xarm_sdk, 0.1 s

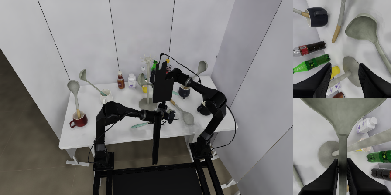R 322 -42 256, 48 44 -76, 88 -27 40, 12. L 219 -92 128, 73 -33 -60, -50 35 -79, 45. Camera -544 105 1044, 69 -8 -71, -12 -99 0
right.set_servo_cartesian([321.9, -42.2, 256.1, 152.4, -31.1, 87.8])
right.set_gripper_position(106)
left.set_servo_cartesian([219.5, -91.8, 127.7, -127.3, 5.2, -118.4])
left.set_gripper_position(380)

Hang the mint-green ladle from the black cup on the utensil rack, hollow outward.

right.set_servo_cartesian([315.7, 9.4, 191.9, 160.7, -27.5, 81.5])
right.set_gripper_position(0)
left.set_servo_cartesian([220.4, -91.9, 130.3, -126.7, 5.3, -117.7])
left.set_gripper_position(373)
